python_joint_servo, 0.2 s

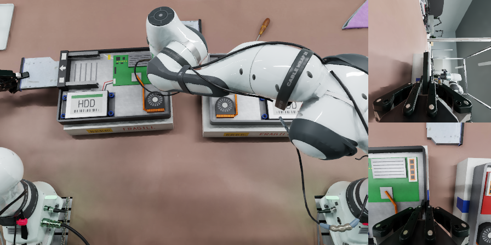R joints 65 46 -14 -78 12 124 47, 420 81 99, 0 -1 -100, 6 -100 1, 8. L joints 32 41 12 -122 -70 80 76, 441 602 103, 33 -94 -5, 3 -5 100, 18. Camera -95 19 1042, 35 0 -94, 0 -100 0
right.servo_j([1.143, 0.808, -0.250, -1.364, 0.213, 2.159, 0.814])
right.gripper.move(0.008)
left.servo_j([0.556, 0.723, 0.208, -2.125, -1.229, 1.403, 1.320])
left.gripper.move(0.018)

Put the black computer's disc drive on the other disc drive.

right.gripper.move(0.000)
left.servo_j([0.612, 0.771, 0.214, -2.012, -1.196, 1.313, 1.284])
left.gripper.move(0.000)
